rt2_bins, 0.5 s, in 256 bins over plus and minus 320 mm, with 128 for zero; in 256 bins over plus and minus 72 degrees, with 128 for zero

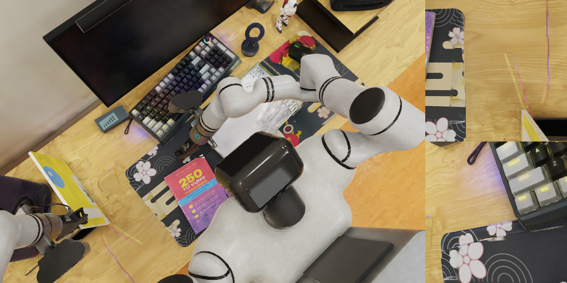R 266 52 26, 8 52 -85, -14 -84 -53, 0. L 278 346 169, 0 -8 -100, 2 100 -8, 8. Camera 66 100 975, 18 -16 -97, -67 -74 0

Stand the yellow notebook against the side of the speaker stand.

0 128 128 128 128 128 128 255 128 128 128 128 128 128 255
